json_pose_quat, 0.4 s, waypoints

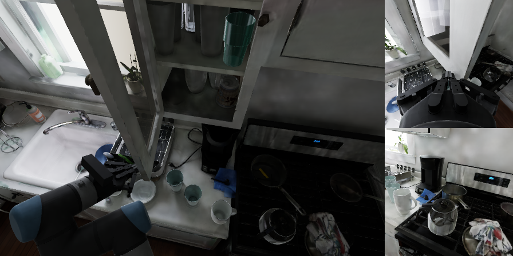R 383 232 549, 75 -40 -53, -47 -88 0, 1. Camera 148 5 1131, 59 12 -80, 20 -98 0
{"arm": {"position": [0.383, 0.232, 0.549], "rotation": [0.117, 0.849, -0.210, 0.470], "gripper": 0.001}}

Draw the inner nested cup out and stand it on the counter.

{"arm": {"position": [0.408, 0.150, 0.550], "rotation": [0.089, 0.860, -0.158, 0.477], "gripper": 0.000}}
